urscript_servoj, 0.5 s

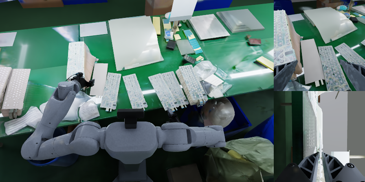R joints -76 -25 -1 -81 -19 10 -73, 334 -286 34, 94 35 1, 0 -1 100, 5. L joints 109 -23 -114 -125 -83 51 12, 450 293 283, 76 -23 -60, -27 -96 3, 83. Camera -198 -6 1216, 51 -3 -86, -2 -100 2
servoj([-1.3293, -0.4442, -0.0182, -1.4108, -0.3349, 0.1721, -1.2716]) # right
rq_move(240) # right
servoj([1.9102, -0.4032, -1.9873, -2.1757, -1.4404, 0.8842, 0.2163]) # left
rq_move(0) # left

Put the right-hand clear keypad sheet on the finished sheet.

servoj([-1.3527, -0.4537, 0.0104, -1.2017, -0.2315, 0.0237, -1.3269]) # right
rq_move(255) # right
